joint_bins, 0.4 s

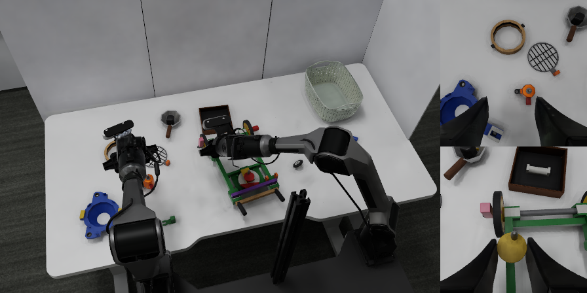R joints 58 123 -88 -47 42 79, 365 65 102, 62 11 -78, 14 -99 -2, 28. L joints 2 69 -49 9 45 -18, 296 322 200, 48 10 -87, 22 -98 0, 46. Camera -433 230 1231, 57 -12 -81, -21 -98 0

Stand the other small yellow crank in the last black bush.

128 128 128 128 128 127 0 128 128 128 128 128 128 121
